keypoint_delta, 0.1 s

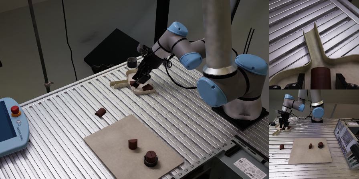R 2 871 1173, -56 83 -1, 0 1 100, 46. Camera 891, 0 62 79, 100 0 0

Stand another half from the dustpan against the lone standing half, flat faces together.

R500501500498500542498499462
